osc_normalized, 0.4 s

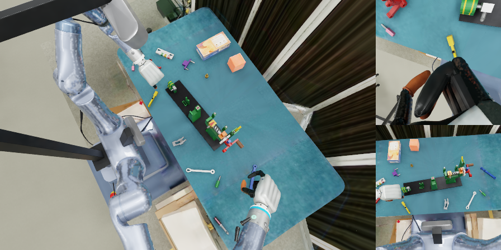R 362 -355 362, -17 76 -63, 99 12 -12, 16, tips -34 96 110, -57 111 138, -43 77 79, -57 76 66, -73 78 56. L 252 255 175, -30 18 -94, 23 -94 -25, 25, tips 13 94 119, 35 122 141, 30 83 80, 44 81 69, 59 84 56. Camera 197 -224 1051, 12 20 -97, 87 -50 0

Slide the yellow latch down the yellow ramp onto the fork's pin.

[0.002, -0.001, -0.001, 0.000, 0.000, 0.000, 0.57, 0.000, 0.000, 0.000, 0.000, 0.000, 0.000, 0.000, 0.000, 0.000, 0.000, 0.000, 0.000, 0.000, 0.000, 0.000, -0.104, -0.075, -0.318, -0.092, -0.285, 0.102, 0.55, 0.000, 0.000, 0.000, 0.000, 0.000, 0.000, 0.000, 0.000, 0.000, 0.000, 0.000, 0.000, 0.000, 0.000, 0.000]
